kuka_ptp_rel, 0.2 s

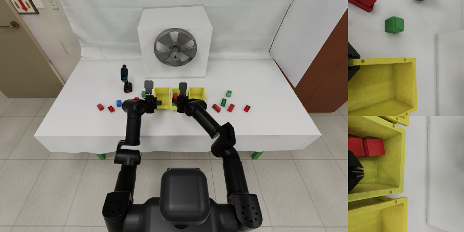R joints -87 -3 75 -40 -101 34 -48, 757 -40 58, 83 -3 -55, -4 -100 -1, 0. L joints -65 5 -9 -68 55 81 49, 721 158 71, 77 1 -64, 1 -100 0, 10. Camera -94 18 923, 62 0 -78, -1 -100 -1

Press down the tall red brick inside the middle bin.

R: PTP_REL {A1 0.49, A2 0.32, A3 0.34, A4 0.66, A5 0.47, A6 -0.34, A7 0.76}
L: GRIP(0.0)
